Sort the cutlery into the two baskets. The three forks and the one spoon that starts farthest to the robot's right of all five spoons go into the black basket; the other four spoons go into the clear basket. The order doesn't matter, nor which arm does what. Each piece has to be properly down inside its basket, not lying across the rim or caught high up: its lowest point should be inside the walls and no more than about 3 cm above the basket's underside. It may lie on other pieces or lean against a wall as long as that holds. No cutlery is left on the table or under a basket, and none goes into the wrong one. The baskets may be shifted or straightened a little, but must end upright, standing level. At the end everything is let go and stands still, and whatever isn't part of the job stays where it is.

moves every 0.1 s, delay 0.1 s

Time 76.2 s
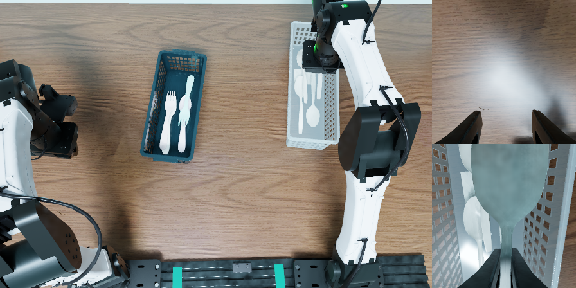C571 R565702369514598514599487489008 L419691312501600499599499490039

R507489502
R507489502
R507488503
R507489502
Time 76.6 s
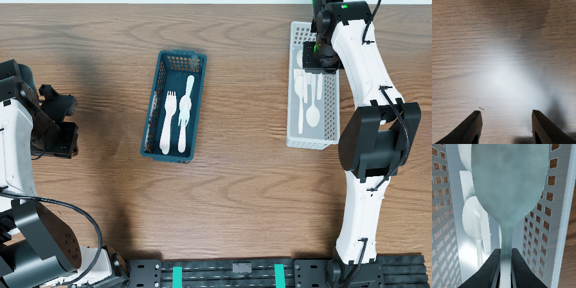C571 R566702369515598514599487490008 L419691312501600499599499490039

R505489502
R502489502
R500489502
R500490502
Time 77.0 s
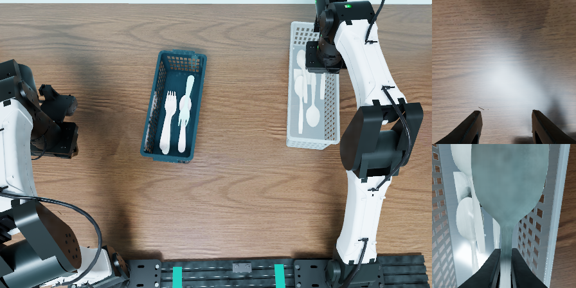C571 R567702369515598514599486490008 L419691312501600499599499490039

R499491502
R499494501
R499497501
hold
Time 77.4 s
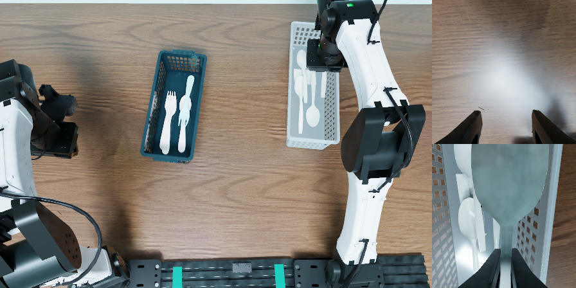C571 R567700369515598516599486490008 L419691312501600499599499490039

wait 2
R499515501497500500500
R499531501494501501500
R499550501491501501500
R499569500488501501500
R499571497488501501500
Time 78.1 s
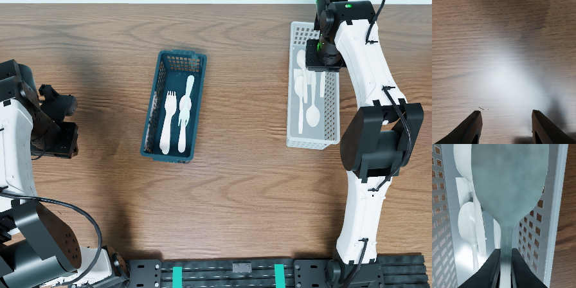C571 R567704371515598515599486490008 L419691312501600499599499490039

R499563493490501501500
R500545490492501501500
R500534489492501501500
R500510489494501501515
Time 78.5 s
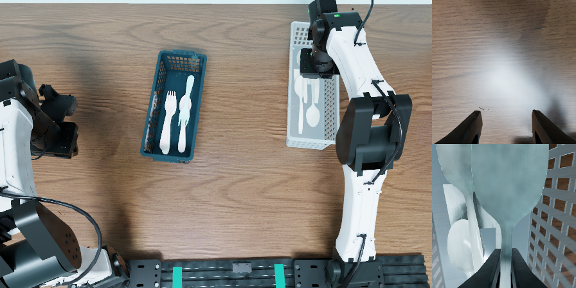C571 R567714372515598513599486490008 L419691312501600499599499490039

R500489490497501501515
R500461492503500501509
R499432499511500501500
R503421496512500502500
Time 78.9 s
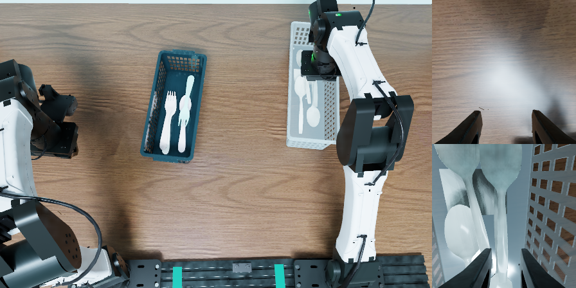C571 R567710369515598511598486490022 L419691312501600499599499490039

R507427490509500502500
R521458466499500503500
R534485445490500504500
R541504427484500506516
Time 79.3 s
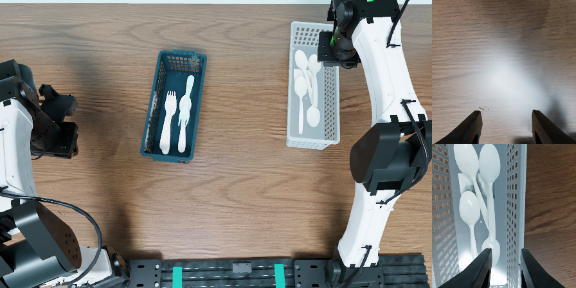C571 R572686364515597521598487488022 L419691312501600499599499490039

R540511423483499507516
R537514422486497509508
R535514423488496510500
R533515426491495510500
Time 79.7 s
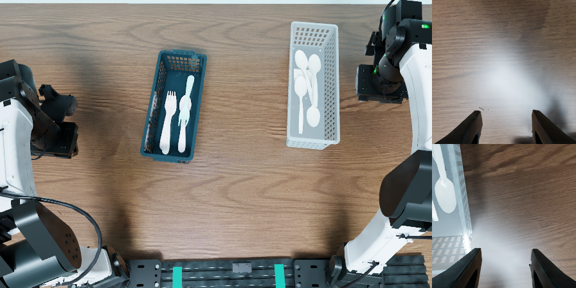C571 R589686338511599506598490485038 L419691312501600499599499490039

R531516431494494510500
R525516442495493509500
R519516451496493508500
R510515466497493507500
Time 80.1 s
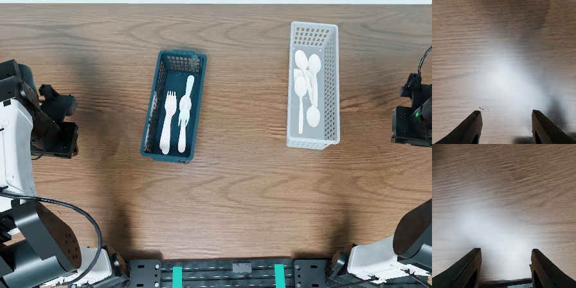C571 R602687315505600501599495485038 L419691312501600499599499490039

R504514476497494506500
R498512488498495506500
R495511493498496505500
R494510496498497505500
